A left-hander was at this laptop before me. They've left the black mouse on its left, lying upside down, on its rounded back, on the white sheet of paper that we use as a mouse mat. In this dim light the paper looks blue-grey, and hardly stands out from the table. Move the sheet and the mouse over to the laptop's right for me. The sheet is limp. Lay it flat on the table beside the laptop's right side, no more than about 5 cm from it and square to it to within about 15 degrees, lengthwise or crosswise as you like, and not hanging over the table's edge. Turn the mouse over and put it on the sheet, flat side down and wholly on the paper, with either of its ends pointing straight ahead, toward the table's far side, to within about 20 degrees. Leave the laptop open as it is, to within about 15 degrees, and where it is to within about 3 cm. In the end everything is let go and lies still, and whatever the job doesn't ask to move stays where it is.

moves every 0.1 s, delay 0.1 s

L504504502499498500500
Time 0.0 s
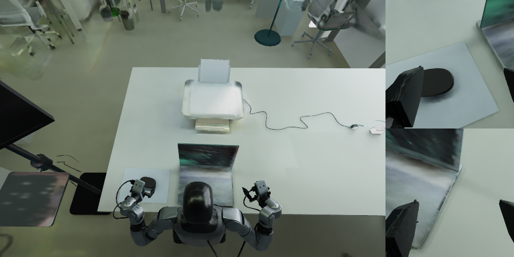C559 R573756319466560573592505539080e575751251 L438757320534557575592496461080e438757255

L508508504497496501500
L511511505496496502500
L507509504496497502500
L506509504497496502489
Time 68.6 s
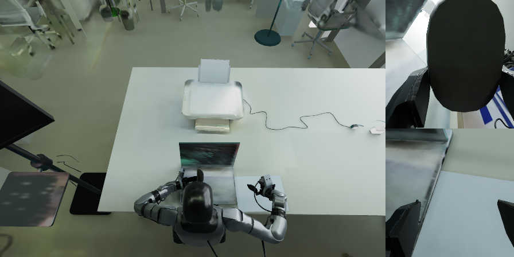C559 R583780327452566558588535533076e586733259 L509769328597484519499422437064e433753290

R488492507505498506500
R485492507505498506500
R484491508505497507500
R485491508505497506500
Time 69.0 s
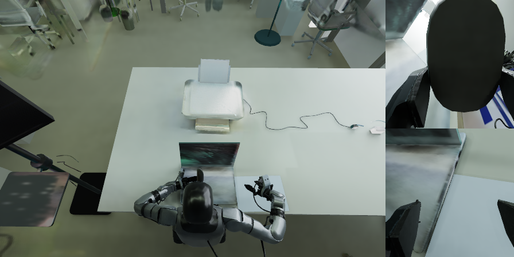C559 R578779327445560558583542536076e585735259 L509769328597484519499422437064e433753290

R485491507505497506500
R485492506505497506500
R484491507505497507500
R484492507505497507500
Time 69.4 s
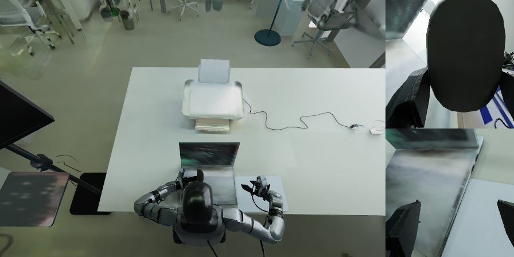C559 R572778327436552556577551540076e585737259 L509769328597484519499422437064e433753290

R484492506505497506500
R483492506505497506500
R483492506505497507500
R483492506505497507500
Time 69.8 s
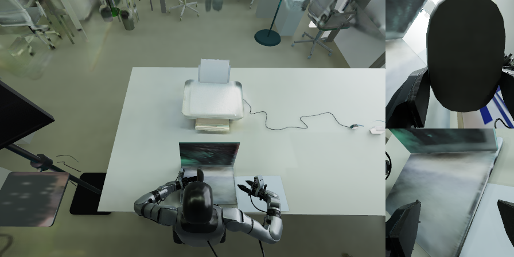C559 R566777327429545555570557543076e584739259 L509769328597484519499422437064e433753290

R484492506504498507500
R484492506504498506500
R483492506505497507500
R483492506505497507500
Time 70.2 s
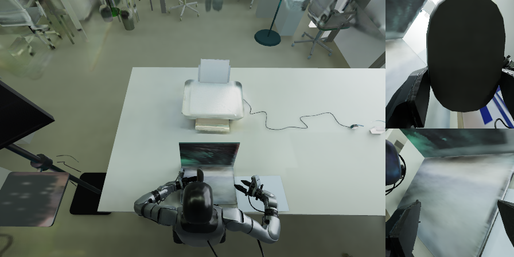C559 R560777326424538553563563546076e583742259 L509769328597484519499422437064e433753290

R483492505505497507500
R483492505505498507500
R484492505505498507500
R484492506505497507500
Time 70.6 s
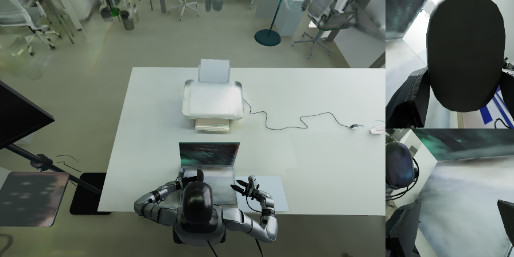C559 R554776326419528551555568549076e582745259 L509769328597484519499422437064e433753290

R484492506505497507500
R483493505504498507500
R484493504504498507500
R483492505505497507500e493512503
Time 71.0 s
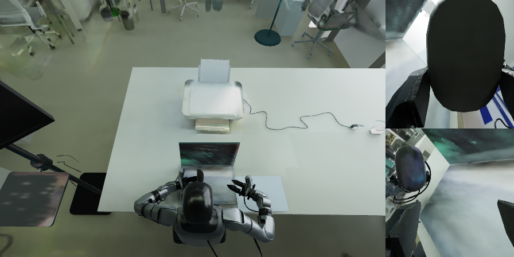C559 R548775326415519549546572552076e581748260 L509769328597484519499422437064e433753290

R483493505505497507500e493513504
R484495504504497506500
R484495503504497505500
R483495503504498506500
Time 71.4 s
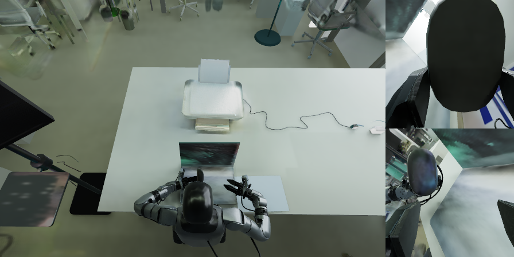C559 R542774326412508546536575555076e578752261 L509769328597484519499422437064e433753290

R483494503504498506500
R483493504504497506500
R483493504504497506500
R483494504504497507500
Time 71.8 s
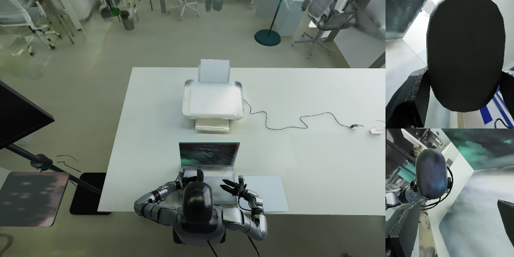C559 R535773326409498542525578557076e575756262 L509769328597484519499422437064e433753290

R484495503504498507500
R485496503504498506500
R489496503504499503500
R490496504504499503500
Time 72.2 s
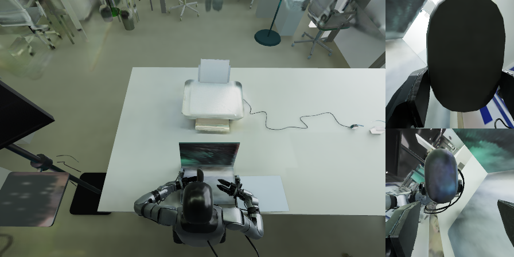C559 R531772326409490540517579559076e573758263 L509769328597484519499422437064e433753290

R490495504504499503500
R489495504503499504500
R490496504503499503500
R490496504503499503500
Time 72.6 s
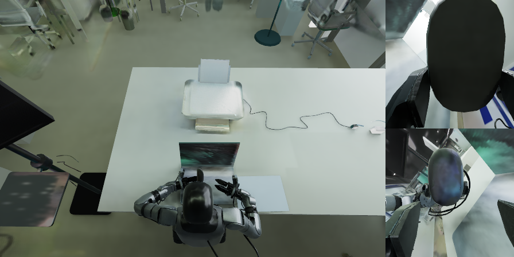C559 R527772326409484538511579560076e571760264 L509769328597484519499422437064e433753290

R491496504504499503500
R492496503504499502500
R493496503503500502500
R493496504503500501500
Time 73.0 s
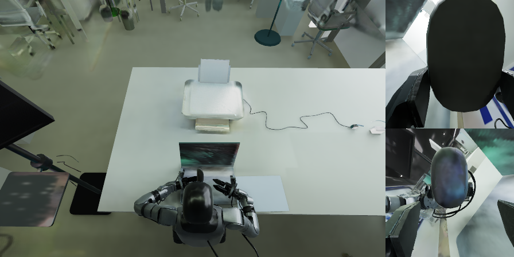C559 R525771325409480536507579561076e570762265 L509769328597484519499422437064e433753290

R494496504503500501500
R495496504503500501500
R495496504503500501500
R494496504503500501500
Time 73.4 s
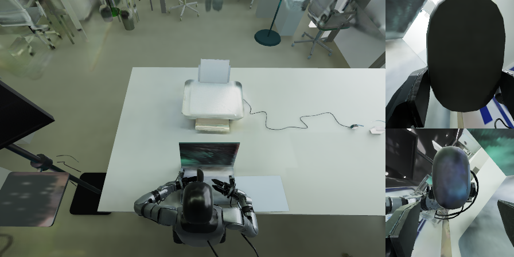C559 R523771325409477536504579561076e569762265 L509769328597484519499422437064e433753290

R494496504504499501500
R493496503504499501500
R493496504503500501500
R493496503503500502500
